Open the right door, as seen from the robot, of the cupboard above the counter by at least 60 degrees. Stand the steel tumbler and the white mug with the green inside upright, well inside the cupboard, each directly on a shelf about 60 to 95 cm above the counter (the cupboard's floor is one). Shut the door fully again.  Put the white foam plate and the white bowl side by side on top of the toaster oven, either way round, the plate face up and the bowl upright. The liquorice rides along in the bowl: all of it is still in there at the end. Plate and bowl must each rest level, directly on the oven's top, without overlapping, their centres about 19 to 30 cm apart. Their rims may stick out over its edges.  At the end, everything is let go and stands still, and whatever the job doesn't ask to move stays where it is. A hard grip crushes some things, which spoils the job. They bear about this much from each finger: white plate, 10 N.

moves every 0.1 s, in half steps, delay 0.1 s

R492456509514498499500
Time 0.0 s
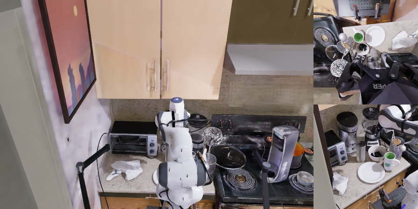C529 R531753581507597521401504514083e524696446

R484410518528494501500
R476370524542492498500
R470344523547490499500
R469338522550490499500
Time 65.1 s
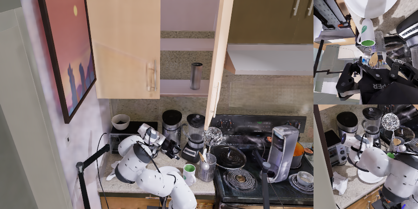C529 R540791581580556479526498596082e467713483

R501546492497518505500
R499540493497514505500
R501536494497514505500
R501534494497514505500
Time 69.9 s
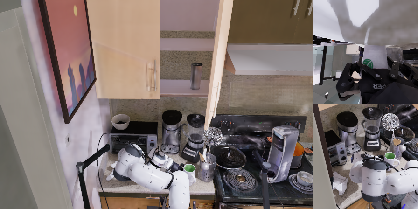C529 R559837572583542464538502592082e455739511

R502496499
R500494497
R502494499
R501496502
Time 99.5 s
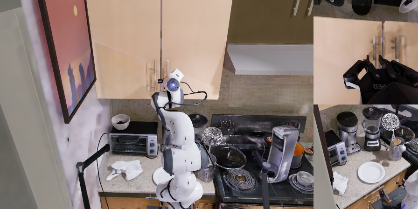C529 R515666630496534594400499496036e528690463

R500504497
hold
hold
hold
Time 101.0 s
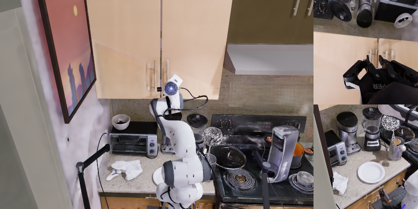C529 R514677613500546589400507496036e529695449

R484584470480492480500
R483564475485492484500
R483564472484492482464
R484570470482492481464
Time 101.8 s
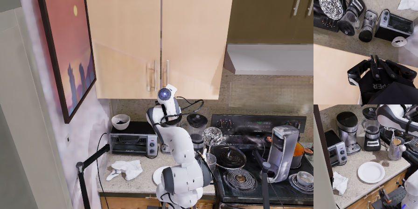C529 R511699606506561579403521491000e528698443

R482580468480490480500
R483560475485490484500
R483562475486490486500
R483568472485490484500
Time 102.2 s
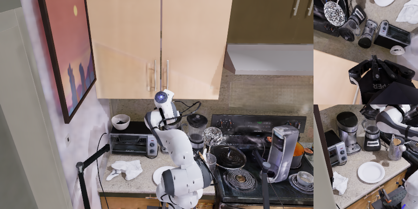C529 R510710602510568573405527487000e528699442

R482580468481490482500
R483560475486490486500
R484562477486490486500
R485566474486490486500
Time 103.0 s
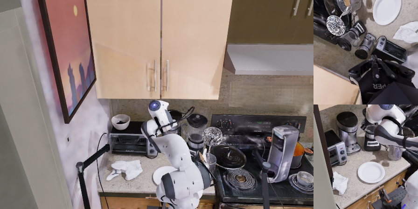C529 R508733595517577562409537480000e527700440

R483578472486488486500
R486558478490488487500
R486562478490488487500
R484566477489488489500
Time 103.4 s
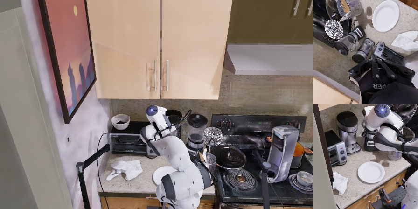C529 R507744591521580557412541475000e527700440

R483578475487488487500
R484558482490490490500
R484560482491488489500
R482566484491488489500
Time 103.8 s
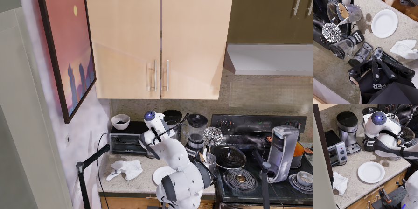C529 R507755588524582552415544470000e527701439

R481578482489488489500
R480560488491488492500
R478564492492488493500
R477570493494488492500e491490517
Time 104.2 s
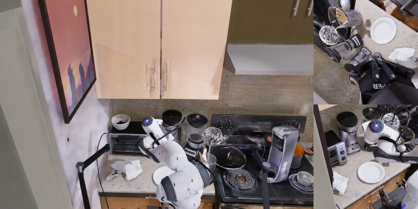C529 R507766583528583547419547465000e527700440

R474582493493486491500e489486521
R476564499495488494500
R479566499496490495500
R480570498496490495500
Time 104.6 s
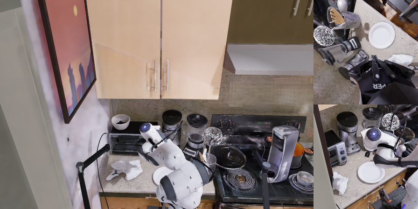C529 R506777580531584544423549459000e526699441

R481584495493490495500
R482566499495492497500
R480568500495492497500
R480572500496490495500
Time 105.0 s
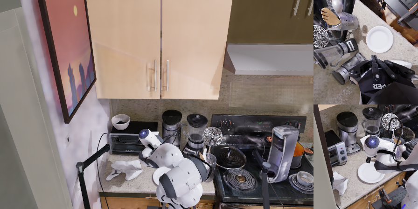C529 R506787578533585542426551456000e525698444

R480584498495490494500
R481566502495492497500
R482570499495492497500
R480574500495490497500
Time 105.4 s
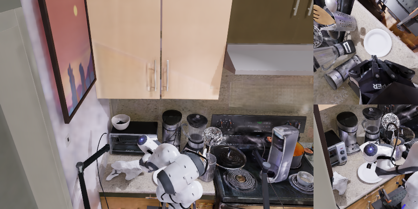C529 R506799575536585539430552451000e522695449

R479582499493490495500
R480570500493492498500
R478564502494492499500
R475556504496494501500
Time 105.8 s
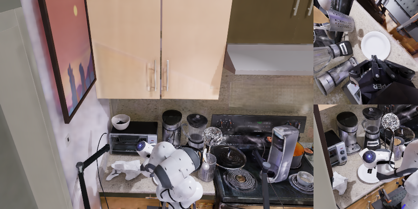C529 R506809573539584537435554447000e518693456

R475550504497494502500e487480564
R475546504497494502500e491482560
R475540504497494505500
R477534506497496505500
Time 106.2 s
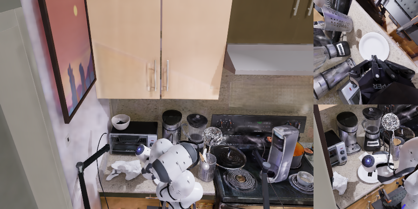C529 R506816572541584537437555445000e516691462

R477528506497496505500
R478526507498496504500
R476524509498496504500
R475524510499496506500
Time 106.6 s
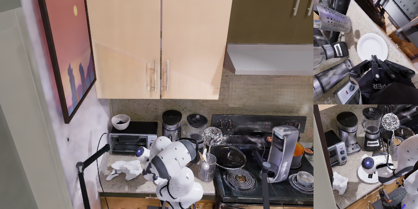C529 R506819571542584535438555444000e515690465

R475518510499496506500
R474512513501496507500
R474506513501496507500
R474502513501496507500
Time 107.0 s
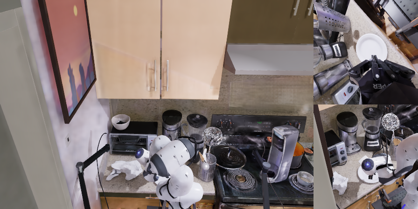C529 R506821571542584535439554443000e515689467

R476502514501496507500
R476502514501496507500
R479502512
R485502510
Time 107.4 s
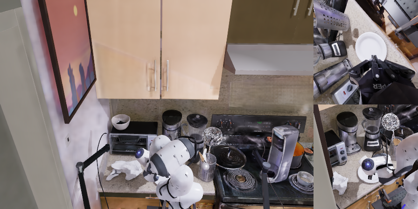C529 R504821571539585536438553442000e515689468

R491500507
R495500504
hold
hold
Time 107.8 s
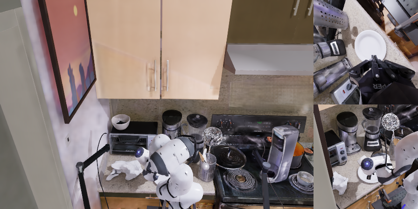C529 R503822572538585536438552442000e514689470

hold
hold
R509528505
R514556512
R515576513
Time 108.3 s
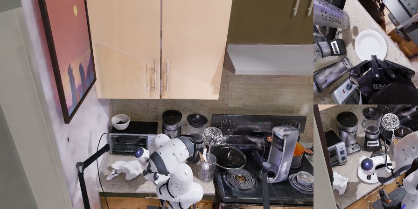C529 R504823573539584538440555442000e514689474

R511594511495504504500
R505600513495504507500
R497588512495504507500
R492582509495506507500
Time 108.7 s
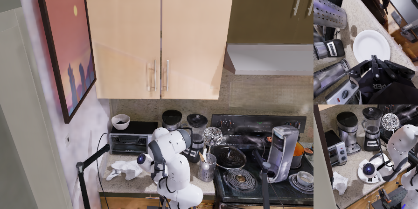C529 R508836575539583539440555442000e514688491

R490572510495506504500
R489554506497506502500
R492540503
R497522502
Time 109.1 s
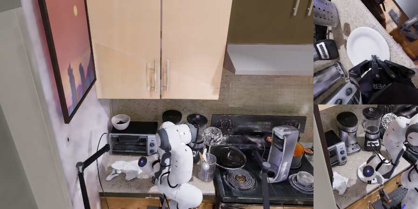C529 R506844576537585536438552442000e522690508

R503510500
R484504480
R465500459
R452498441502500493500
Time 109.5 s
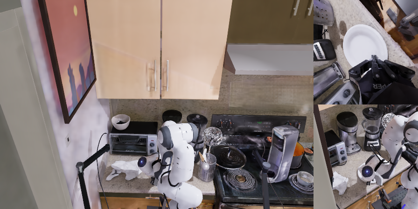C529 R503846575536586536437550441000e524691512

R442498426502502493500
R443496418501504492500
R450496417501504492500
R459494425503504490500
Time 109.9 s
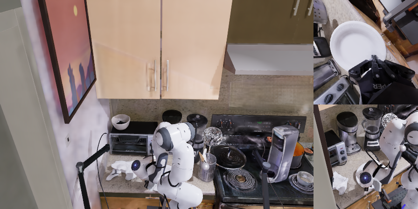C529 R490846566534587535436549440000e520691510

R469492435504504489500
R478492443504504489500
R487492451503504490500
R494494457503504490500
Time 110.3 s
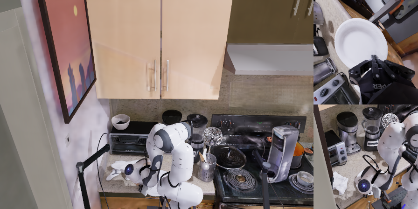C529 R483846558535587536437550440000e517690509

R500494464503504490500
R504494469503504490500
R505494473503504490500
R506496475504504492500
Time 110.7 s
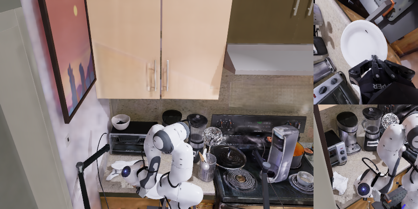C529 R480846555535587536437550440000e516690508

R506496475502506493500
R506496475501506492500
R507496477501504492500
R508496481501504492500
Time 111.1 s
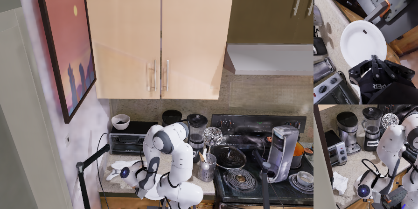C529 R478846553535587536437550441000e515690507

R510496484501504492500
R513496487501504492500
R514496489501504492500
R514496489501504492500
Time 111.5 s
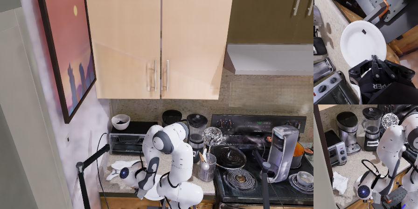C529 R478846552535587536437550441000e515690507

R514496489501504492500
R511496491502502493500
R508496494
R507498499
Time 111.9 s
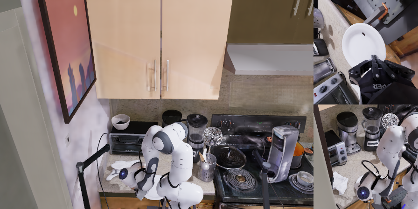C529 R479845551538585536438552442000e514690507

R507498502
R505498503
R505498503
R504500502
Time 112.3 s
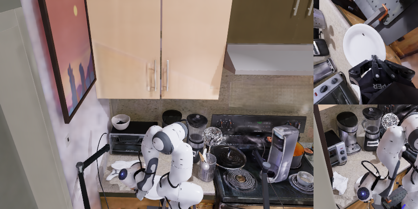C529 R479845551539585536438553442000e514690507

hold
hold
hold
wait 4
R504474505
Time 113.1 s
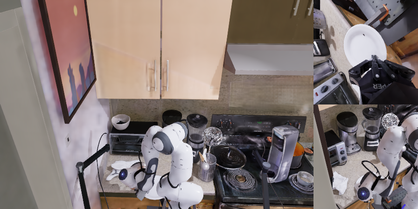C529 R480845551539585536438553442000e513690503

R509448508
R502422499509494493500
R493402495523486484500
R487422480537478476500
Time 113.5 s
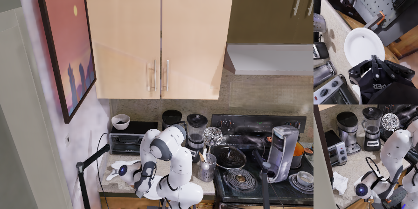C529 R479839548541585533437552443000e510689488

R485450468542474469500
R495480461543478464540
R494498457538482465540
R485506461537484466540
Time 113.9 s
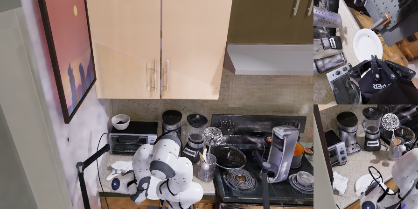C529 R478834542547568556454573450011e504692468

R472506464537484466535e411560415
R464508470541484465527e401588377
R467512470544486463519
R471520482547490463511
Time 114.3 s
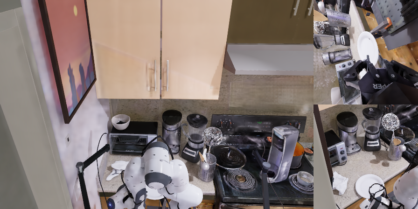C529 R476835535551550570470587460043e494700457

R473528491547494463500
R472536499548500465500
R470542501547504466500
R477546510544506468500
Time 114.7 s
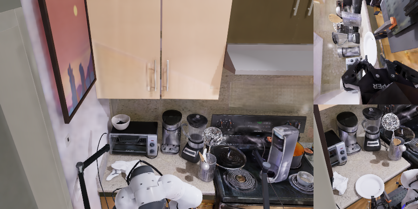C529 R476839533555522580487598482046e482720438

R486550518541506471500e422678446
R502540534527506479500e441634473
R513530546516504488500
R509518531507506492500
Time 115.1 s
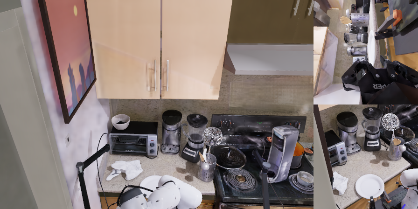C529 R478843540557500582500600501046e474740430

R510516525
R508520519492506503500
R509520521491504505500
R504518515491504505500
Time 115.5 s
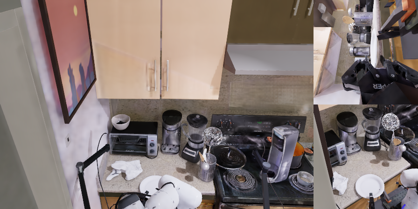C529 R482843545558496581502600504046e472746429

R504514515491502505500
R501514512492502503500
R501514512492500503500
R499514511492500503500
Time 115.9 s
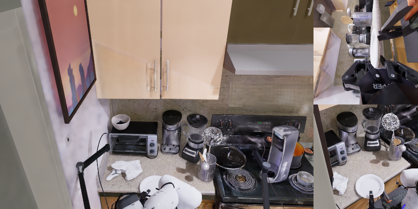C529 R484843548559496581501600504046e471747430

R499514511492500503500
R497514512492500503500
R497514512492500503500
R495514509491500502500
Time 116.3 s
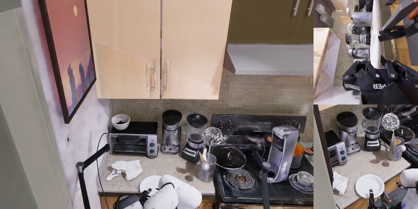C529 R486843550559496581501600504046e470748430

R491514505491500502500
R487514500492500503500
R485514497492498503500
R483514495492498503500
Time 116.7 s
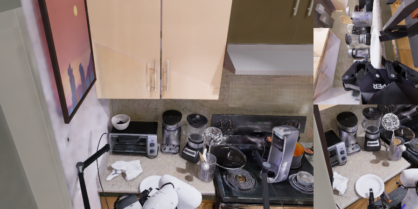C529 R487844551559497581501600503046e470749431

R486512495492500503500
R491510492494502502500
R493506491494502502500
R495504491
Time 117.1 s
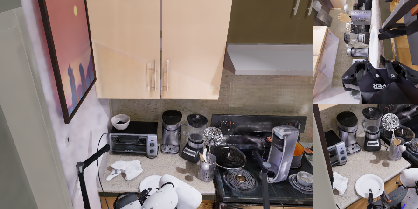C529 R486845552558499581501600501046e469748432

R499502493
R501500494
R503498498
R504498499
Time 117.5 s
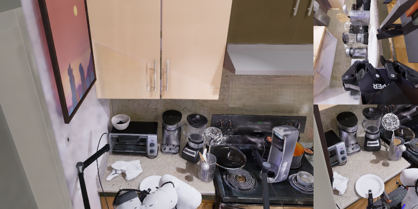C529 R485845551559502581499600499046e469745433

R504496499
R504496502
R504494502
R502494503
R502496503
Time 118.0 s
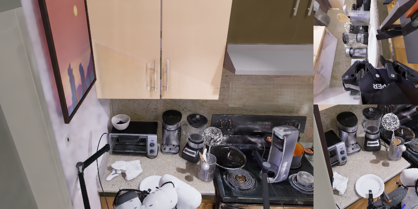C529 R485845550559501581500600499046e469746433

hold
hold
hold
hold
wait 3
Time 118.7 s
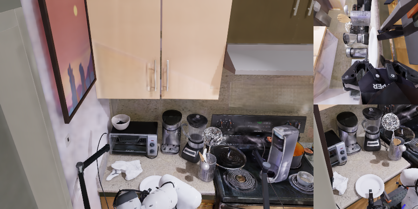C529 R486845551559500581500600500046e469746433

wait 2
R496500498500500500475
R496500498500500500475
R497500500500500500478
R497500500500500500487
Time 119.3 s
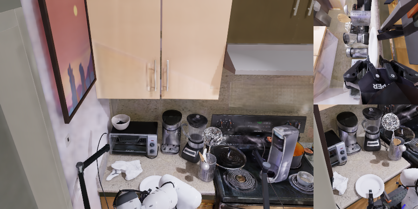C529 R485845551559500581500600500026e469746433

R498500501500500500495
hold
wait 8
R499474498503500498500
R500448497506500495500
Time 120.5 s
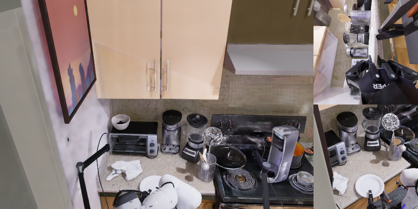C529 R485845551559500581500600500021e469746432

R500414500508500494500
R501390502505498493500
R505366503501496494500
R511352504496496495500e585378492
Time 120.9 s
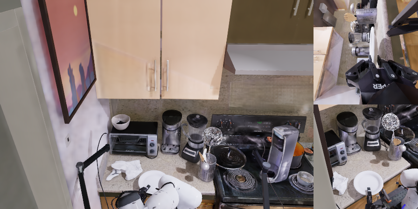C529 R482830554557491582502600509021e474742430

R515350516492496496500e590370501
R517354528488496497500
R514368547488496497500
R513380561485496497500
